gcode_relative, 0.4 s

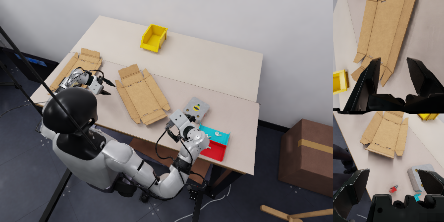R 232 -247 167, 47 62 -63, 87 -44 21, 82. L 321 132 89, 30 -68 -67, -74 28 -61, 42. Camera -145 -360 937, 46 19 -86, 38 -92 0

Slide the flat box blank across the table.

T2 G91 G1 X9.2 Y-6.1 Z-10.1 A5.9 B-3.3 C-5.1 S42.0
